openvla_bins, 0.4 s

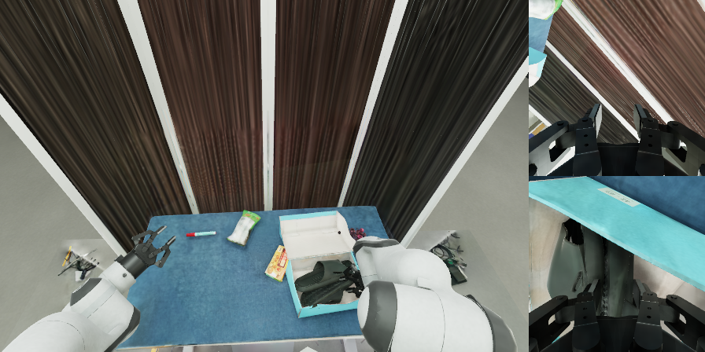R 322 422 1064, -41 42 81, 44 87 -23, 38. L -330 199 918, 58 -59 56, -61 -77 -18, 38. Camera 1154, -2 -69 -73

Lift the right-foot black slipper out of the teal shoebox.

131 127 123 129 128 127 113 128 128 128 128 128 128 113
